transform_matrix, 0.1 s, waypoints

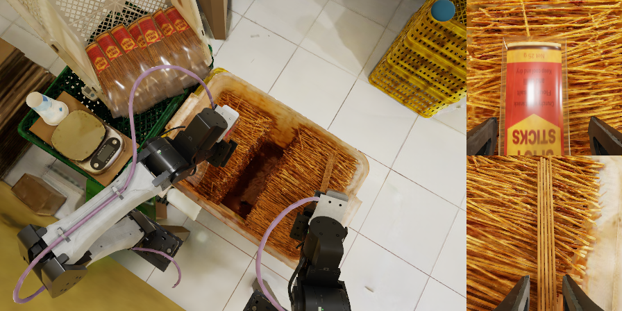R 294 -121 242, 73 12 -67, 24 -97 8, 24. L 323 165 206, 58 -4 -81, -6 -100 1, 67. Camera 151 14 925, 20 13 -97, 53 -85 -1
right matrix: 0.639 0.242 0.730 0.294 0.224 -0.967 0.125 -0.121 0.736 0.084 -0.672 0.242; gripper: 0.024
left matrix: 0.813 -0.062 0.579 0.323 -0.047 -0.998 -0.041 0.165 0.580 0.006 -0.815 0.206; gripper: 0.067

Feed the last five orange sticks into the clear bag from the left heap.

right matrix: 0.658 0.247 0.712 0.292 0.229 -0.966 0.124 -0.122 0.718 0.081 -0.692 0.237; gripper: 0.025
left matrix: 0.821 -0.066 0.568 0.324 -0.056 -0.998 -0.036 0.169 0.569 -0.002 -0.822 0.203; gripper: 0.066
